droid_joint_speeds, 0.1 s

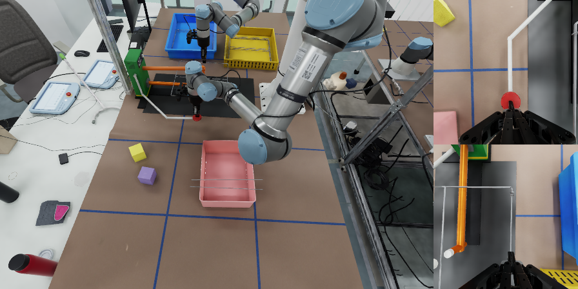R joints 40 -53 97 -97 117 60, 498 -167 141, -1 1 -100, -2 -100 -1, 4. L joints -43 -120 -93 -95 -119 -56, 508 256 86, 0 0 -100, -2 -100 0, 0. Camera 386 1100 1007, 1 -58 -82, -100 -4 2

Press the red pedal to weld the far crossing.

[0.24, 0.37, -0.71, 0.22, 0.13, -0.23, 1.00, 0.00, 0.00, 0.00, 0.00, 0.00, 0.00, 1.00]
